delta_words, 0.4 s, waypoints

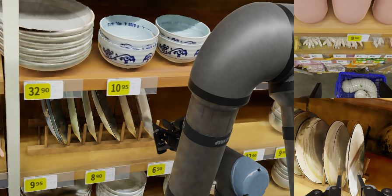R 139 577 773, -49 29 82, 81 -20 56, 27. L -505 288 362, -14 89 44, 93 -3 36, 88. Camera 707, 10 54 84, 98 -17 0

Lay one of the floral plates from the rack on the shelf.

R left 35 down 16 away 56 tipaway 1 cw 1 tipright 1 open 1
